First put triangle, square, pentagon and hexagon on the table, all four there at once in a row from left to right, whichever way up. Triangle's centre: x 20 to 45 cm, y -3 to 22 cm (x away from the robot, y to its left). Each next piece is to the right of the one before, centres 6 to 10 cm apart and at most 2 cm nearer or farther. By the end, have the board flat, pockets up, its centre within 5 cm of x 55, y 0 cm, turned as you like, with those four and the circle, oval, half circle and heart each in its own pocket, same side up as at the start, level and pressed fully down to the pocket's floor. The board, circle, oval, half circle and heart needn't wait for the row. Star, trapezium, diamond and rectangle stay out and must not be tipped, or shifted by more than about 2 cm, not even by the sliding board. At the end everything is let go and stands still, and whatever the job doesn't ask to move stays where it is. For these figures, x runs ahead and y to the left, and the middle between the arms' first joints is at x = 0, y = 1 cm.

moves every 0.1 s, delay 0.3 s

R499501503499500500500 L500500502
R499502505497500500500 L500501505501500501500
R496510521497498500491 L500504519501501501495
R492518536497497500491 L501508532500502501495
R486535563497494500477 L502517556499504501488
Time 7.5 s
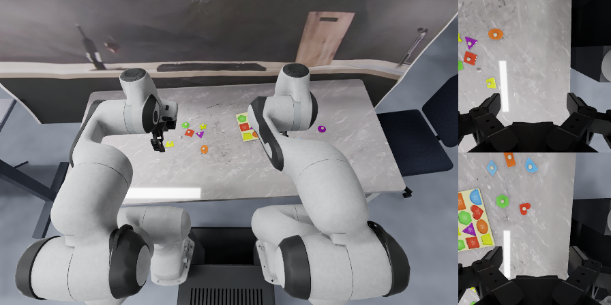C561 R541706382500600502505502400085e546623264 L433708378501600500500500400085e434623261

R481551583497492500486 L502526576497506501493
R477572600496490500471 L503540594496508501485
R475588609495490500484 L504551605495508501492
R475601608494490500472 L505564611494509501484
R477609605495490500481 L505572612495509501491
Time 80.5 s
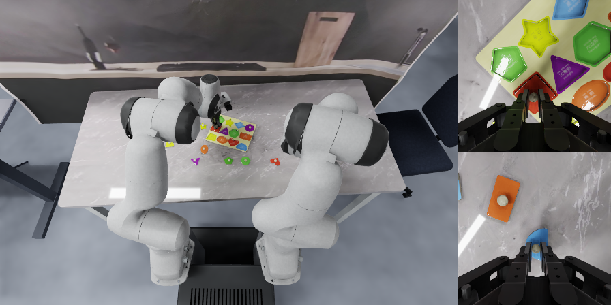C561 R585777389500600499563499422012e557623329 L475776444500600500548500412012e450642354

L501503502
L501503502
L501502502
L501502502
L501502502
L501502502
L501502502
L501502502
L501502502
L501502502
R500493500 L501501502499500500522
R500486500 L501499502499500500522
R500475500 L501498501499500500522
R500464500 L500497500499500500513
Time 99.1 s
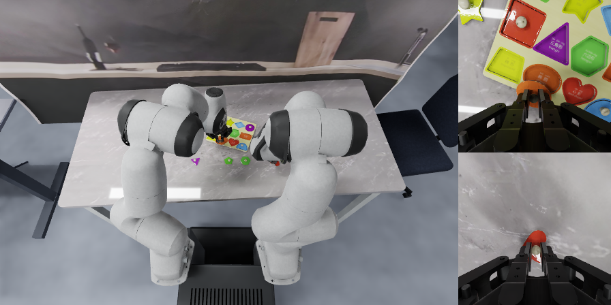C561 R549777393500600500438500422012e546622329 L481774420501600496599500511012e455632341

L509501519504497500490
L508500519504497500490
L509499519504497500490
L508499519504497500490
L508499519504497501490
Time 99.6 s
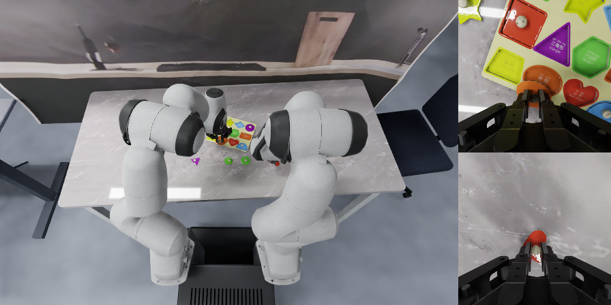C561 R549777393500600500438500422012e546622329 L481775421501600496599500511012e455633342

L508499519504498501490
L508499519504498501490
L508499519504498501490
L508499519504498501490
L508499519504497501490
L507500517503498501490
L504502512
L502502508
L500501506
L500500506
L500500506
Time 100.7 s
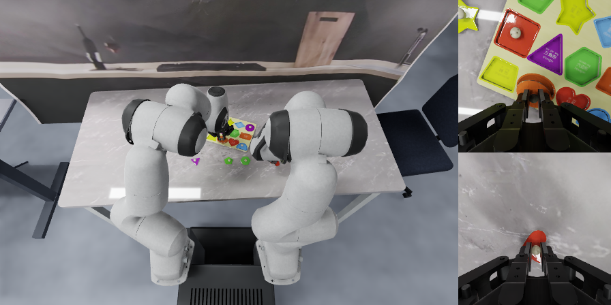C561 R549777393500600500438500422012e546622329 L483774424501600498599499512012e456634342

L501500506
L501500505
L501500505
L501500505
L501500505
L501500505
L501500505
L500500504
L499500503
L499500502
hold
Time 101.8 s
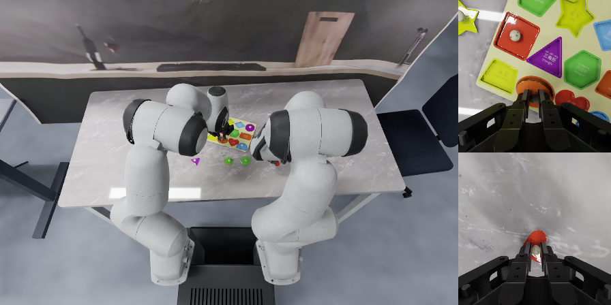C561 R549777393500600500438500422012e546622329 L484774425501600499599500513012e457634343

hold
hold
hold
hold
L500502499
L501503499500499500490
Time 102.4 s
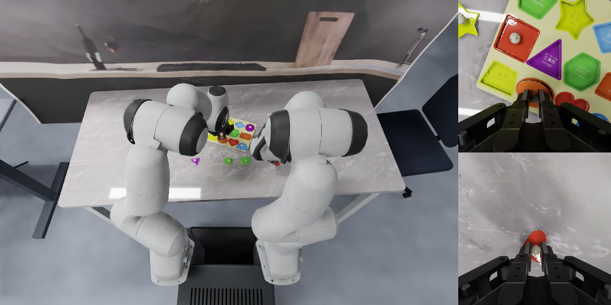C561 R549777393500600500438500422012e546622329 L483774426500600499599500513012e457634343

L501503499
L501503499
L500502499
hold
hold
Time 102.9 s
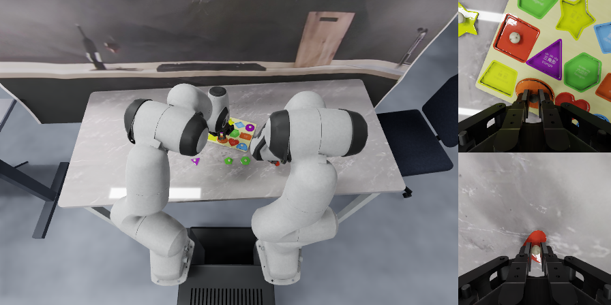C561 R549777393500600500438500422012e546622329 L484775425500600499599500514012e457634343

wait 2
L500502500
L500505499
L500506499
L501506499
L500506499
L500506499
L500506499
